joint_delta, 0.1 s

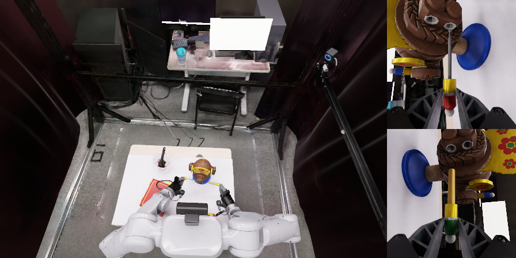R joints -68 -33 -7 -93 -13 22 -54, 343 -163 148, 91 36 -22, 25 -6 97, 16. L joints -77 52 124 -103 54 6 -8, 385 82 149, 75 -46 -48, -50 8 -86, 17. Camera -105 -16 1518, 54 3 -84, 4 -100 -1

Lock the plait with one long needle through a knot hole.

R500500500500500500500484 L500518513497514519500483
